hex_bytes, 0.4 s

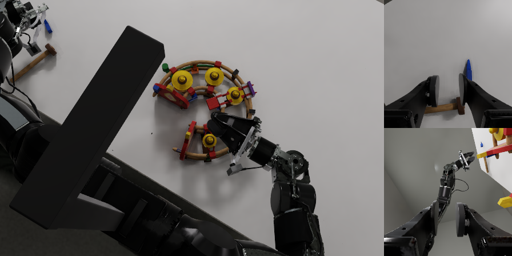R 48 989 230, -88 -10 47, -25 93 -27, 26. L -450 1121 519, -15 95 29, 87 -1 48, 31. Camera 1193, 0 98 21, 100 0 0

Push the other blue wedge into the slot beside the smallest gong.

800800800800800800B047F07EB87282F8228279DF
